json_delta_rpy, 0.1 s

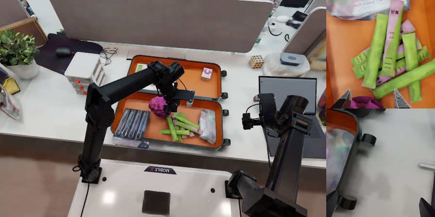R 252 -353 187, 56 10 -83, 17 -99 0, 88. L 305 -37 126, -9 -41 -91, -98 18 1, 40. Camera -139 -3 842, 52 4 -85, 10 -99 2

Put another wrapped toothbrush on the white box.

{"left": {"position": {"x": -3.1, "y": -2.4, "z": 1.5}, "rotation": {"roll": 0.0, "pitch": 0.0, "yaw": -1.1}, "grip": 0.47}}
